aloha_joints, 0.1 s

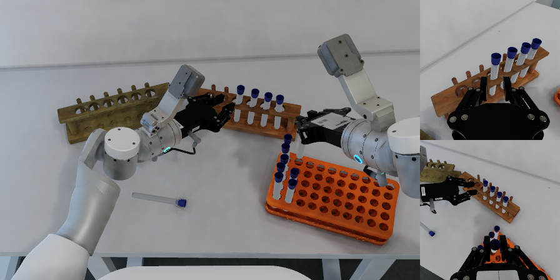R joints 64 59 -59 -120 107 45 -42, 494 -128 242, 69 34 -64, 45 -89 1, 14. L joints -38 16 32 -69 -20 19 -28, 631 5 110, 65 -70 -29, -73 -68 0, 23. Camera 24 7 878, 56 3 -83, 1 -100 -3
[-0.667, 0.281, 0.557, -1.198, -0.341, 0.327, -0.482, 0.32, 1.120, 1.024, -1.023, -2.103, 1.861, 0.781, -0.730, 0.19]

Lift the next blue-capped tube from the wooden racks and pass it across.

[-0.709, 0.235, 0.573, -1.110, -0.330, 0.296, -0.481, 0.32, 1.061, 1.033, -1.055, -2.102, 1.764, 0.722, -0.673, 0.00]
